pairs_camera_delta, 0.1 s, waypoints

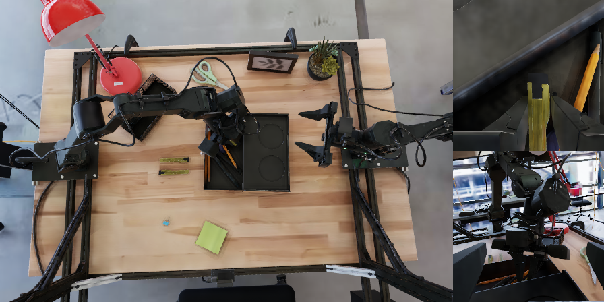R 200 -59 790, -98 -21 -1, 20 -94 28, 80. L 20 -34 947, 43 48 77, -59 79 -17, 16. Camera 970, 0 -17 -98

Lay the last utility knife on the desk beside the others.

R: position x=+0 y=+0 z=+0 rotation rx=+0.0 ry=+0.1 rz=+0.0 | L: position x=-14 y=-9 z=-32 rotation rx=-1.1 ry=+3.3 rz=+8.8 grip=-16
